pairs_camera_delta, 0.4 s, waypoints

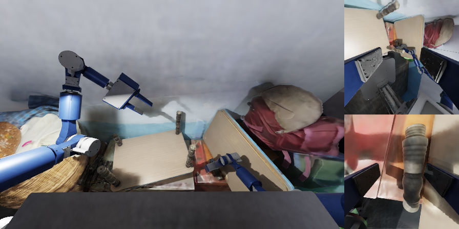R 318 427 933, 7 53 85, 95 -29 11, 86. L -134 -32 581, 71 49 51, 71 -51 -49, 69. Base. Camera 889, -1 -70 -71

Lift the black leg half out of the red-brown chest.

R: position x=+0 y=+10 z=+9 rotation rx=-0.3 ry=-0.9 rz=+0.6 grip=+1 | L: rotation rx=+0.0 ry=+0.0 rz=+0.1 grip=-1
